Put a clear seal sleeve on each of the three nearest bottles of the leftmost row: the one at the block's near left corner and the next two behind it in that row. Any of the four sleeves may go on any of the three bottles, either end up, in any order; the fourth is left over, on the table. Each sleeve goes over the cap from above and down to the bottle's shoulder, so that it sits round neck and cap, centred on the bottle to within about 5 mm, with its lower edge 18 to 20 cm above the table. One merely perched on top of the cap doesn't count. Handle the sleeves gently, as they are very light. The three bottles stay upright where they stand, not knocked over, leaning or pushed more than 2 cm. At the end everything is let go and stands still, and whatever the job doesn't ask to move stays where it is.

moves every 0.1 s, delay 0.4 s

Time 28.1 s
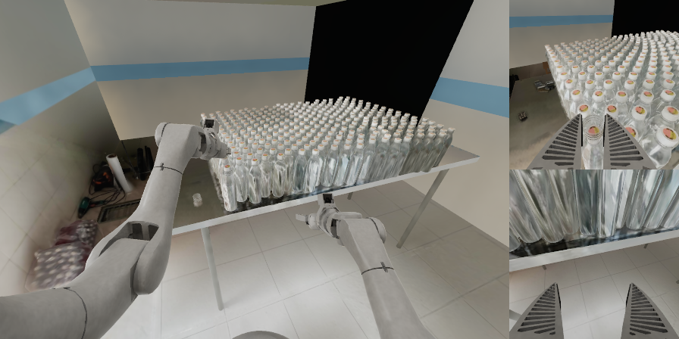C533 R560663409500566575600500500119e551600262 L467605447513554583599499485037e436578303 E500533

L500507499
L500507499
L501507499
L501507499
L500506498
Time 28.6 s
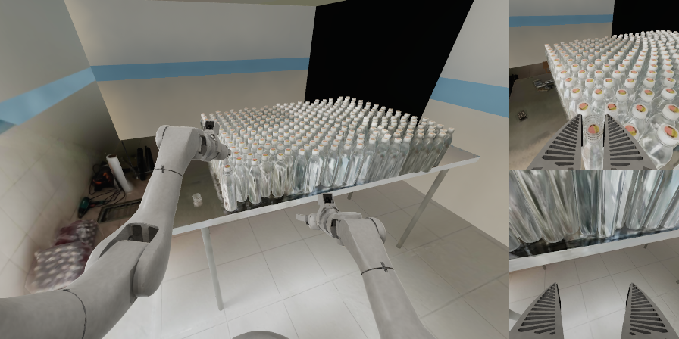C533 R560663409500566575600500500119e551600262 L467607447513554583599499485037e436578302 E500533

L500506498
L500507499
L501506499
L501506498
L500507498
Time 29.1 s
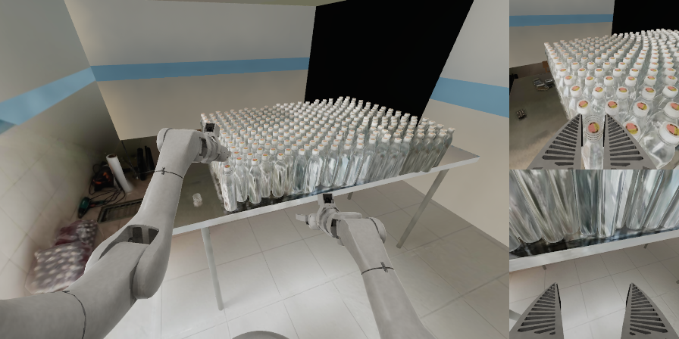C533 R560663409500566575600500500119e551600262 L467609447513554583599499485037e436579302 E500533

L500506499
L500507499
L501507499
L501506498
L500506498e494501497
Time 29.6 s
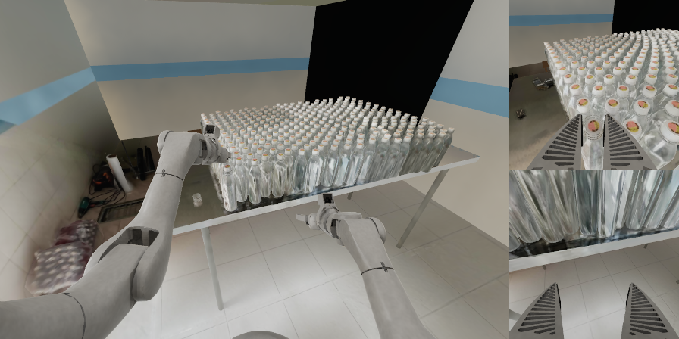C533 R560663409500566575600500500119e551600262 L467610447513554583599499485037e436579301 E500533

L500507499e494501497
L498506499
L500506498500500500514
L501507498500500500515
L501506499500500499509
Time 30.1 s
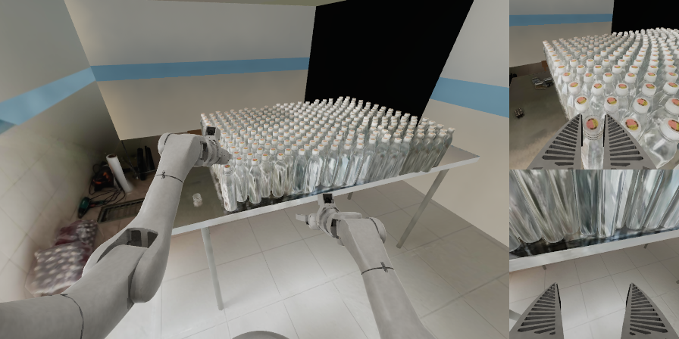C533 R560663409500566575600500500119e551600262 L467612447513554583599499485037e435580301 E500533

L501504499
L500503498
L500502498
L500502499
L500502499
